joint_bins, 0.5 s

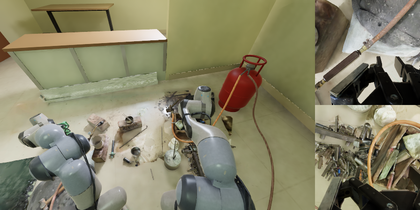R joints 0 -20 -16 -125 -9 108 56, 440 -370 364, 4 -5 -100, 94 35 2, 88. L joints 30 28 19 -93 -7 102 20, 410 628 168, -24 -21 -95, -51 86 -6, 31. Camera -85 -66 1115, 70 -4 -71, -7 -100 -1

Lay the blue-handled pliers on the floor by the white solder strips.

128 128 128 128 128 128 128 255 156 166 130 159 130 124 161 93
